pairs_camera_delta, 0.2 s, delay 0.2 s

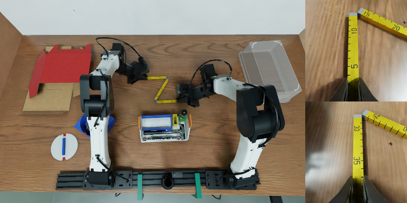R 127 -7 863, -73 28 62, -4 -93 37, 12. L -38 -125 918, 76 22 62, 3 93 -37, 13. Camera 820, -2 -37 -93

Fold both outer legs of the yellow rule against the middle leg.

R: position x=-23 y=-17 z=+5 rotation rx=-0.8 ry=+1.1 rz=+0.8 grip=-12 | L: position x=+27 y=+18 z=-10 rotation rx=-0.8 ry=-0.4 rz=+0.4 grip=-13
